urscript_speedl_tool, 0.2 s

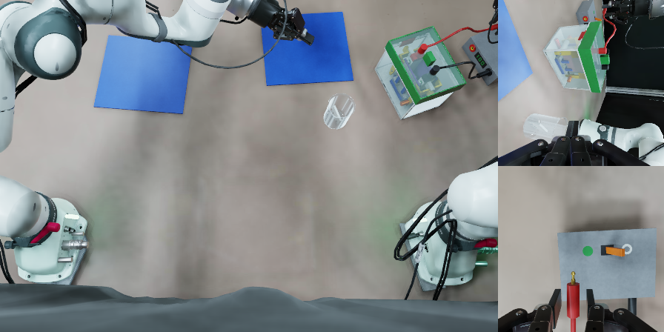R 726 1019 736, -1 100 0, 35 0 -94, 32. L 165 945 639, 87 36 -34, 34 -93 -12, 0. Camera 1146, 1 96 29, 100 -1 0

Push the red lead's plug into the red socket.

speedl(in_tool([0.002, -0.001, 0.000, 0.00, 0.00, 0.00]), a=5) # right
rq_move(162) # right
speedl(in_tool([0.000, 0.000, 0.000, 0.00, 0.00, 0.00]), a=5) # left
rq_move(255) # left
